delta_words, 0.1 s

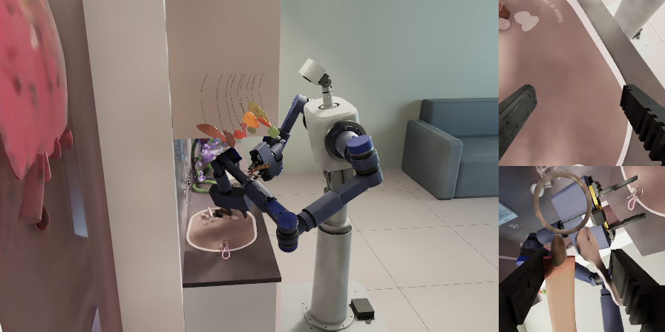R 17 649 1699, -47 16 -87, 45 89 -8, 41. L -45 776 1574, 25 86 44, 89 -4 -45, 58. Camera 871, 0 34 94, 100 0 0

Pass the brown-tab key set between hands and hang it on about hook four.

R right 0 close 41 L left 17 down 18 near 34 tipnear 11 ccw 10 tipleft 2 open 1
